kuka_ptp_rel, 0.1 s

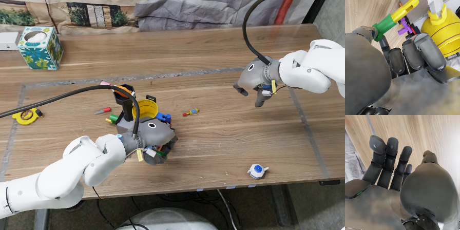R joints 85 -75 -160 -124 -24 1 29, 504 -274 207, -14 6 -99, 89 44 -10, 39, tips -71 139 237, -72 189 234, -92 134 186, -105 129 163, -107 127 139. L joints 18 60 75 -145 41 35 -31, 370 -17 136, 2 -1 -100, 91 -41 3, 6, tips -66 153 215, -65 170 216, -36 153 135, -15 153 131, 1 157 123. Camera 23 -17 876, 55 -3 -84, -5 -100 0

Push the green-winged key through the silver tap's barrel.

R: GRIP(41.7)
L: PTP_REL {A1 0.29, A2 0.62, A3 -0.16, A4 0.01, A5 -0.27, A6 -0.57, A7 1.15}
L: GRIP(0.0)
